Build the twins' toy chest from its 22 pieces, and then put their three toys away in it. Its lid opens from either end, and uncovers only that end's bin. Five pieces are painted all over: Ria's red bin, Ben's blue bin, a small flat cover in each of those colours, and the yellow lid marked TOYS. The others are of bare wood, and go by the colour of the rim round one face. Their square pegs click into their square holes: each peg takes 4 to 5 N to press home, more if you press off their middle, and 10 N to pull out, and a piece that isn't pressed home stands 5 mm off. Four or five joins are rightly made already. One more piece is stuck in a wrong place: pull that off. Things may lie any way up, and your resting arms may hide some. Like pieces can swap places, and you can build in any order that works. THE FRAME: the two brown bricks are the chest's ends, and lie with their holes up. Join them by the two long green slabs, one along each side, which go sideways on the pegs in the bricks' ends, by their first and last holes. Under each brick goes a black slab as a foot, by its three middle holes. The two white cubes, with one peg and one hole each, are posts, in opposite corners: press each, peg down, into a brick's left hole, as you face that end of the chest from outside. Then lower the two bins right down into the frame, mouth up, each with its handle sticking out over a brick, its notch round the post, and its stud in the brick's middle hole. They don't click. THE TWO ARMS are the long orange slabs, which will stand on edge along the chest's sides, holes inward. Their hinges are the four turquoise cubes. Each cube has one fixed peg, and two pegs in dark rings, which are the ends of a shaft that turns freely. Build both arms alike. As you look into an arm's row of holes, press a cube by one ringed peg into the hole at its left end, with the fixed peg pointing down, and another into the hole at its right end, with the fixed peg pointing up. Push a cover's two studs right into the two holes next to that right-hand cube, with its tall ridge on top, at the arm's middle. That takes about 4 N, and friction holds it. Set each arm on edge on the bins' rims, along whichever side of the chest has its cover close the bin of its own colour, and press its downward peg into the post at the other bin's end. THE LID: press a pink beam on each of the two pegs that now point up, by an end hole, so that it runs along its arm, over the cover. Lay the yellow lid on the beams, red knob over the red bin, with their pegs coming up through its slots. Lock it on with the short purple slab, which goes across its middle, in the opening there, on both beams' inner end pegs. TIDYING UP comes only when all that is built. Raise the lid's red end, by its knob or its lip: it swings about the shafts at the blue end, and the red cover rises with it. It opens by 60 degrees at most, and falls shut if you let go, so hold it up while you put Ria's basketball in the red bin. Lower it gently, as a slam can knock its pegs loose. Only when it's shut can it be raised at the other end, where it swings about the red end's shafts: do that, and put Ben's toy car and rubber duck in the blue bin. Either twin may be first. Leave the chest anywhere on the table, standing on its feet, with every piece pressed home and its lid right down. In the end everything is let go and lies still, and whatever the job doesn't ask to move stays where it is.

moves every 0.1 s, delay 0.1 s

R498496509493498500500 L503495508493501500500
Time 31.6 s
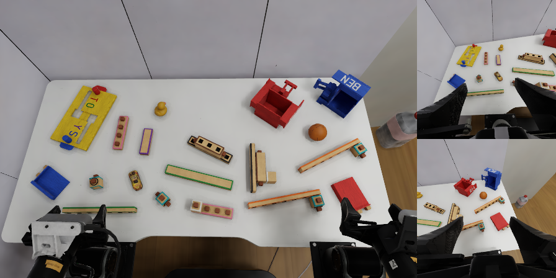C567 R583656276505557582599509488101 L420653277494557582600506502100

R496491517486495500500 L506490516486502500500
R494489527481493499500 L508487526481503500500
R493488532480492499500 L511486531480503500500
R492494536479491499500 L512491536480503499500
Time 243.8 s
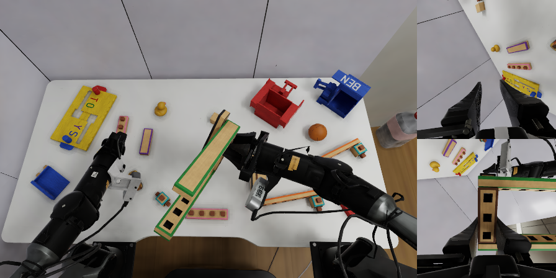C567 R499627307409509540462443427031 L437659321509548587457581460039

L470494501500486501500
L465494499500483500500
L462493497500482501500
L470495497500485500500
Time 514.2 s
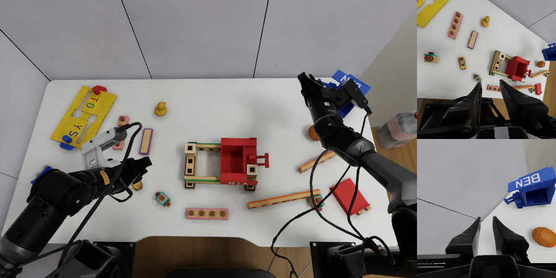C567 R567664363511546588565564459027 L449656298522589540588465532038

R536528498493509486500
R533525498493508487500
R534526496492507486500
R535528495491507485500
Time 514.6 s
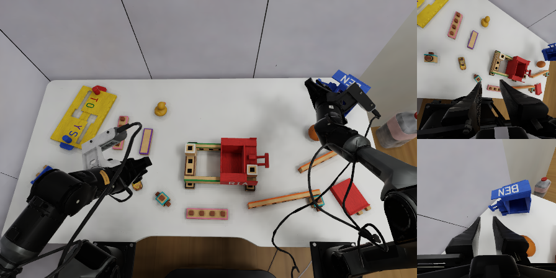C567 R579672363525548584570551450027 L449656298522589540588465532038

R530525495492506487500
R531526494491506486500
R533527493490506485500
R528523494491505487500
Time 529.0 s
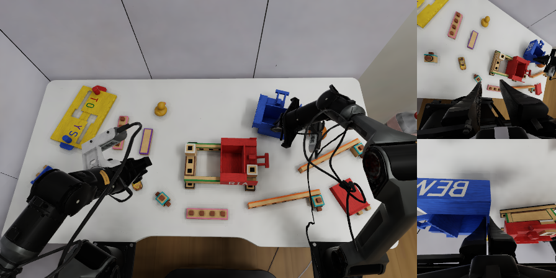C567 R541697345453587516471502404003 L449656298522589540588465532038

R500509500
R500507499
R500506499
R500505498
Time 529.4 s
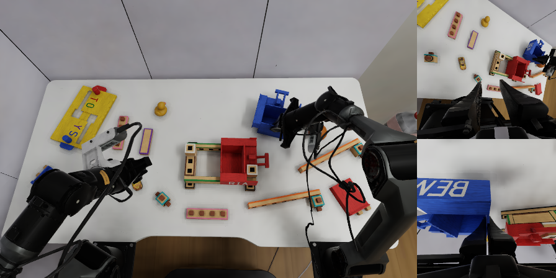C567 R541698345454587517471503404003 L449656298522589540588465532038

R500505499
R500505499
R500505498
R500505498
R500505498
R500505498
R500505499
R500505499
R500504499
R500504499
R500504499
R500504499
R500504499
R500504499
R500504499
R500504499
R500504499
R500504499
R500504499
R500503499
R500503499499500499525
R500503499500500499526
R500502499499500500517
hold
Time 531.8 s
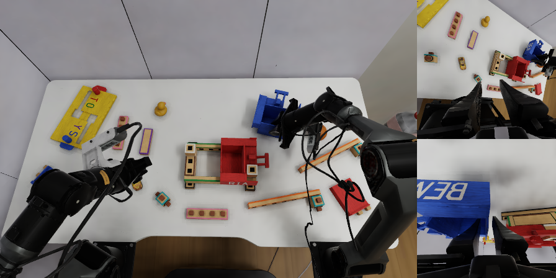C567 R541700345454587517471503404026 L449656298522589540588465532038

R500498498
R500497499
R501497500
R508483497
R514469495501500499500
R513462499505494496500
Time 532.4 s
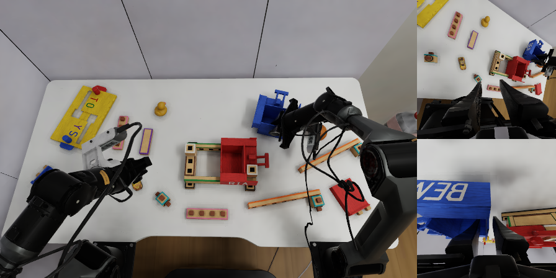C567 R541699345454587517471504404027 L449656298522589540588465532038

R509460503508488493500
R503467507510483491524
R499472508511481490524
R495476507511480490512
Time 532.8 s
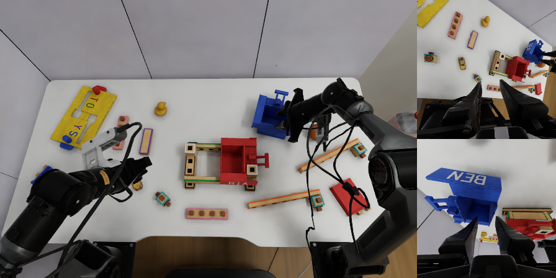C567 R544689348458588520482514403044 L449656298522589540588465532038

R494477507511480489500
R494478507511480489500
R494479507510480488500
R495481507510480487500
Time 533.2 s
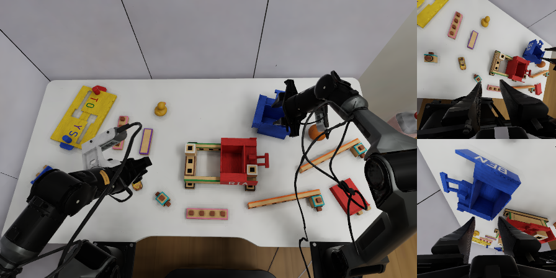C567 R541685350462590523505527404050 L449656298522589540588465532038

R495483506509480487500
R495487505508481486500
R496490505508481486500
R496494505507480486500
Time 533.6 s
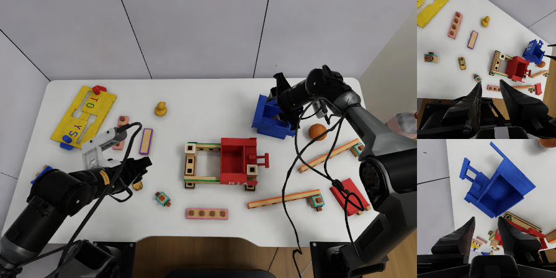C567 R538681352468591526529535411050 L449656298522589540588465532038

R496495505506480485500
R496497504505480485500
R496498503505481484500
R497500503505481484500
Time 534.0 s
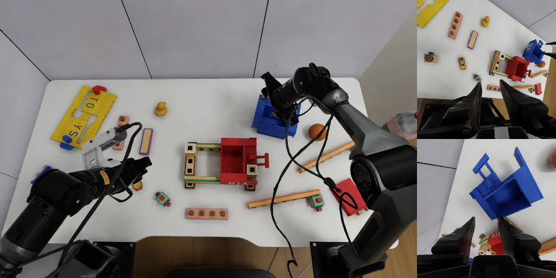C567 R536682354475593526553536423050 L449656298522589540588465532038

R498502502504481484500
R498504503503481484500
R499505502503481483500
R499506501502481483500
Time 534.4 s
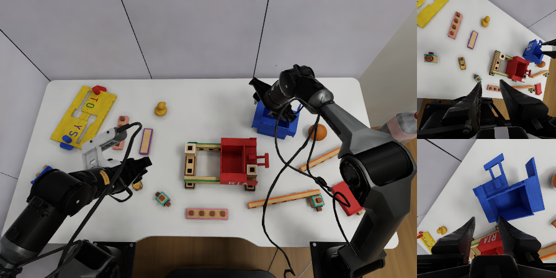C567 R534685354484595526573529438050 L449656298522589540588465532038

R499507501502481483500
R500507500501483484500
R501506500501486486500
R502503500501488488500
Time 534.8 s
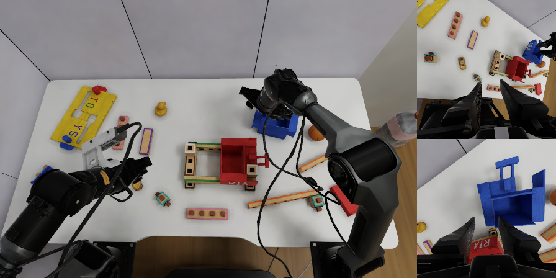C567 R532690354493597525588518456050 L449656298522589540588465532038

R503500501501492491500
R504499501501493492500
R504500501501494492500
R504501500500493491500
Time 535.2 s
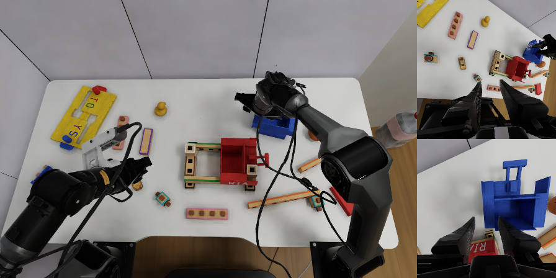C567 R532692354498597525593511466050 L449656298522589540588465532038

R504500500500494492500
R505497500500496494500
R505494501501498496500
R505493502501500497500
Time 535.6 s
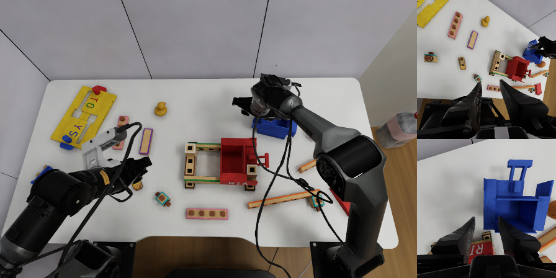C567 R532695353502597524596505472050 L449656298522589540588465532038

R505492502
R505493501
R505493501
R505493501
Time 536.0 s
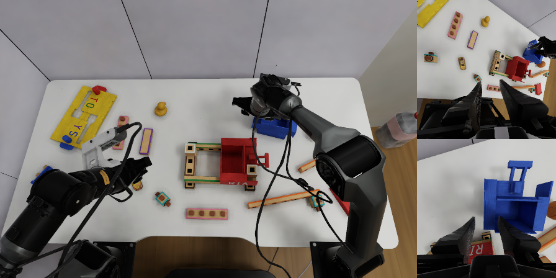C567 R531694353502597525596505472050 L449656298522589540588465532038

R506493501
R506493501
R506493501
R506493501
R506493501
R504493501
R503494501
R501495501
